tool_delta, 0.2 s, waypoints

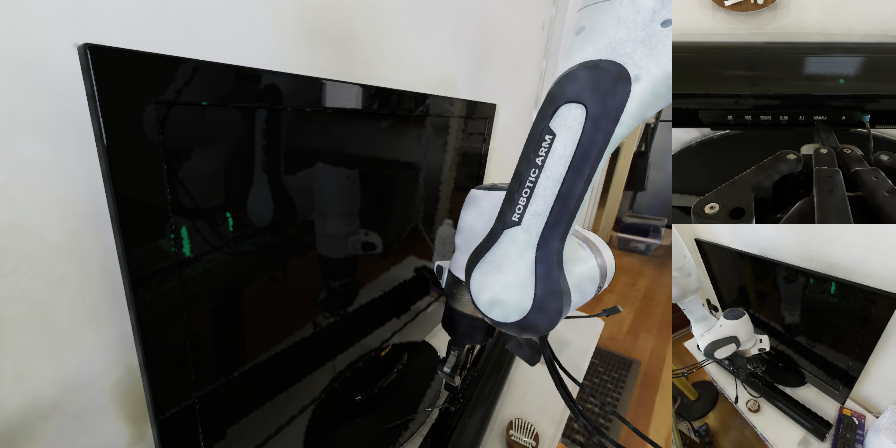R 201 426 437, -5 100 4, -63 0 -78, 0. Camera 524, 0 31 95, 100 -1 0

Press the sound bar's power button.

R503500508500500500500
